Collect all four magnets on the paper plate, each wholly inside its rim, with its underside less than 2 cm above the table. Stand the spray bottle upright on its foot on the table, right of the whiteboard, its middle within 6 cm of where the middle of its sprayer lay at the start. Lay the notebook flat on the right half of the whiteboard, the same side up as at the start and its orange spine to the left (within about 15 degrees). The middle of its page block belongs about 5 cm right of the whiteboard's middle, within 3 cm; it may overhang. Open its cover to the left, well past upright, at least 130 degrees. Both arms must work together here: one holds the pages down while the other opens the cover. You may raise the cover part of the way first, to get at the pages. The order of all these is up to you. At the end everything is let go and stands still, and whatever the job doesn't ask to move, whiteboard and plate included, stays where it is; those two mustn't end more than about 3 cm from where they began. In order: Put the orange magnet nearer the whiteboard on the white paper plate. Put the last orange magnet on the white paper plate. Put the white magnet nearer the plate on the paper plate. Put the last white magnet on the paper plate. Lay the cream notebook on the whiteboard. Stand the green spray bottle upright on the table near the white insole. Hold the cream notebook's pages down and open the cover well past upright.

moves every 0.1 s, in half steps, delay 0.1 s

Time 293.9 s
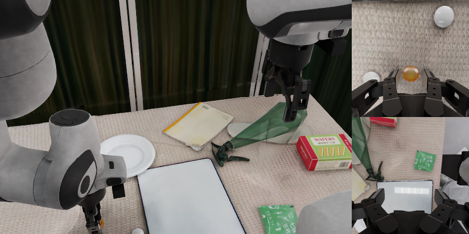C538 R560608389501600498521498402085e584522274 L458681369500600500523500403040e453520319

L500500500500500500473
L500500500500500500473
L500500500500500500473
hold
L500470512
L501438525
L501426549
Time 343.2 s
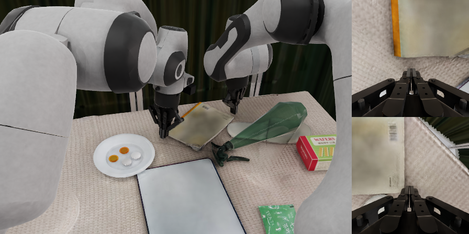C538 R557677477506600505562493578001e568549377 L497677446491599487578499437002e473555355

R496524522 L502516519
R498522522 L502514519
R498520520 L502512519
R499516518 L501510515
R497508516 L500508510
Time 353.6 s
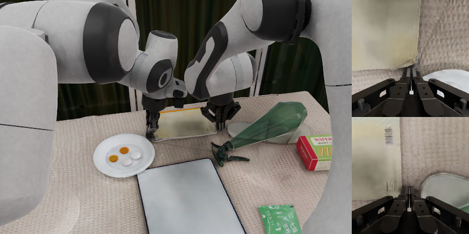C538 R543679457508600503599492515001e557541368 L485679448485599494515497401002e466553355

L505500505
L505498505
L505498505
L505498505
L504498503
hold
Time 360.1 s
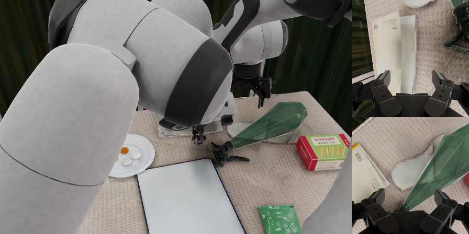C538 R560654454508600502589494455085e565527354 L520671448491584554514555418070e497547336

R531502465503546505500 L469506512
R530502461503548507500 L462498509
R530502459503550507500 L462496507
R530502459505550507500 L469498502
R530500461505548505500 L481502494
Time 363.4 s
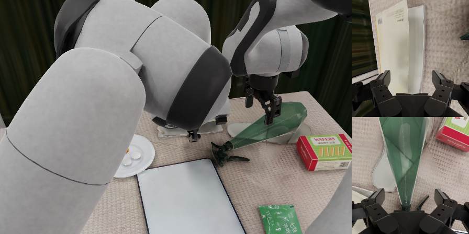C538 R567655441504600502543500410085e567522346 L515671454489582556513557419070e496550339

L501522567
L504520564
L507516556
L509514551
L508514542
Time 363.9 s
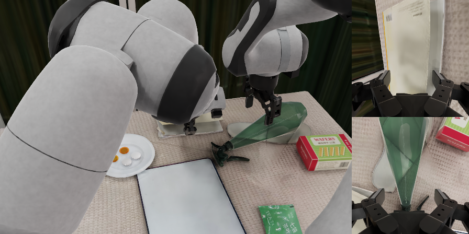C538 R567655441504600502543500410085e567522346 L514672462489582557512558419070e492554345

L509514536
L508500534
L508488534
L505464538497498495490
L505444538497498495490
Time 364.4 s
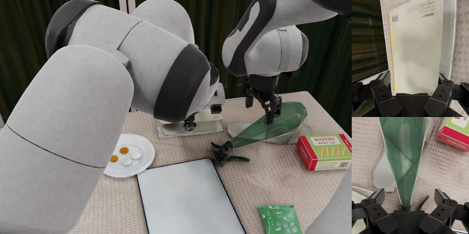C538 R567655441504600502543500410085e567522346 L514671466489582557511558419070e490555347

L503426539491498492475
L501416537485498491484
L498420542478498490476
L496426550472500488490
R486522499 L497450560464500487481
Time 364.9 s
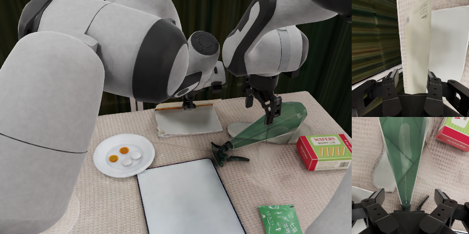C538 R567655441504600502543500410085e567522346 L513658472488585551512552415040e483551348

R472544497 L499472567460500484490
R460564494 L507494556472500485491
R451582493 L515512548485500485500
R458590494 L522526533492500486475
R468586496 L525528519494502489475
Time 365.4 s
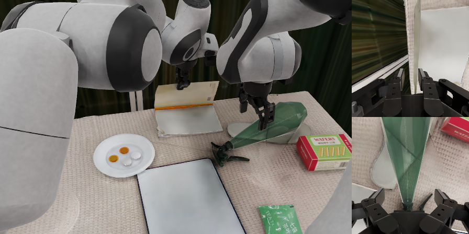C538 R562661440503600503543501410085e565524349 L509650479489593535514537408024e475553353

R480570498 L524520515496502489477
R487558502500502498485 L520510514496502489492
R491546504500502498485 L516500513498502489500e498516510
R493540507500500498487 L516500513498502489500
R493536507 L514502513498500491500
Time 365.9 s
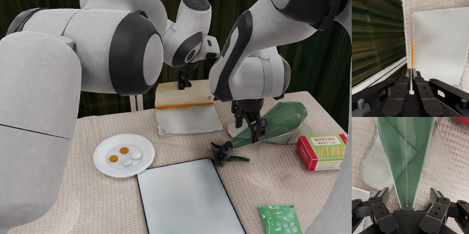C538 R560672439504600502543500410070e561528355 L511652479491594534514535407003e475556354

R493530507 L512502512500500492497
R492530509 L512502512500500492497
R492530509 L512502511500500492497
R494532509 L512502511500500492497
R494532511 L510502510499500494497
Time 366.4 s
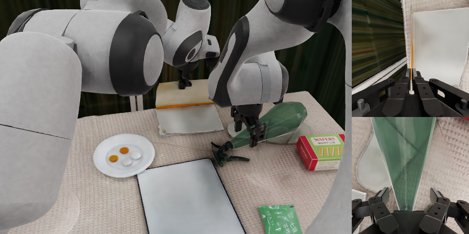C538 R560675439505600503543500410070e560530357 L511652479492594534514535407003e475556354

R494528511 L506504509
R494522511 L505504507
R493516513 L502504502
R491514513
R491512513500500500460
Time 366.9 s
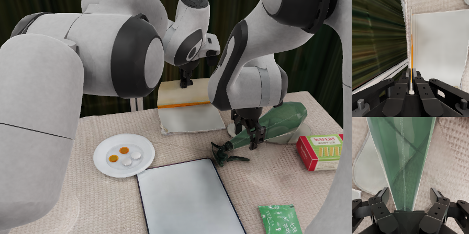C538 R560677439505600502543500410070e560531358 L512652481494594534515534407003e475558355

R491514513500500500460
R494514511500500500460
R497512507500500500460
R499510504500500500460
R500510500498500500460
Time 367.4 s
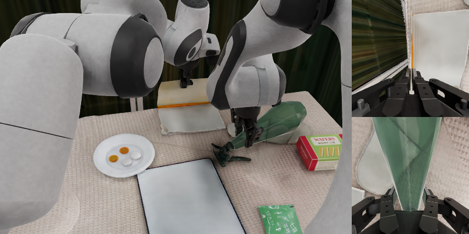C538 R559678440505600503543501410043e560532359 L512652481494594534515534407003e475558355

R500510498498500500460
R500510498
R500508498
R501508496
R501508496
R501508496
R501508496
R501508496
R501508496
R501508496
R501508496
R501508496
R501508496
R501508496
R501508496
R501508496
R501508496
R501508496
R501476496
R500446498500500502490
R501412494494500509490
R502380488490500519490
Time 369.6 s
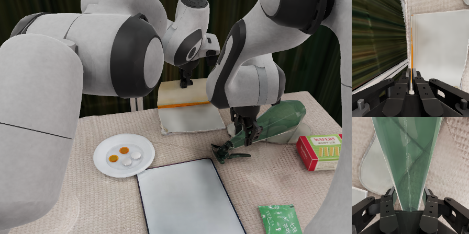C538 R559677441504600504543501410043e560532360 L512652481494594534515534407003e475558355

R503356482483500533490
R503342476480500543490
R503346472478500549490
R504356470478500549490
R498370467478500549490
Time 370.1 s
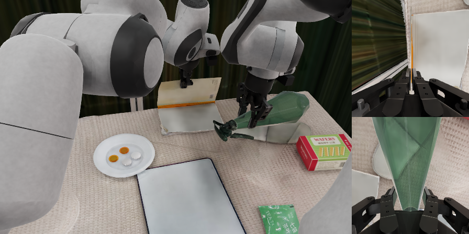C538 R559660442486599494542500409043e568526353 L512652481494594534515534407003e475558355

R494382466476500548490
R492390468476500548490
R492392470476500548490
R492394470476500548490
R493396472477498546490
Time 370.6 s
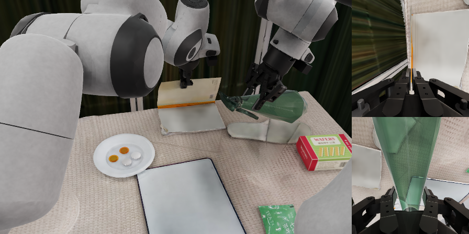C538 R559640439452585480540501408043e576524350 L512652481494594534515534407003e475558355

R495402475475498546490
R494408477475498546490
R494416477474498548490
R494422477474498548490
R495430475474498548490
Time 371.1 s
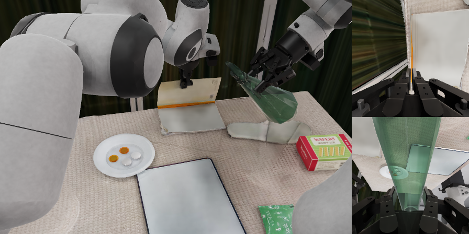C538 R557624436428563470539501408043e581526353 L512652481494594534515534407003e475558355

R495434475473496548490
R493442474473496548490
R491448474475496546490
R491458474475496546490
R489464471474494548490
